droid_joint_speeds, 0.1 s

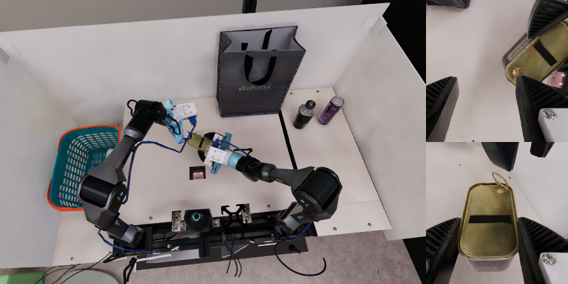R joints 38 87 -30 -11 -31 -26, 311 -5 133, 65 65 -39, 74 -44 50, 53. L joints -26 98 -89 -12 62 57, 368 61 187, 27 -35 -90, -95 -22 -20, 60. Camera -108 -13 958, 46 -3 -89, -9 -100 -1

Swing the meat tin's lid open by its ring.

[0.00, 0.01, 0.00, 0.01, -0.01, -0.01, 0.88, 0.01, 0.00, -0.01, 0.00, 0.01, 0.00, 0.38]
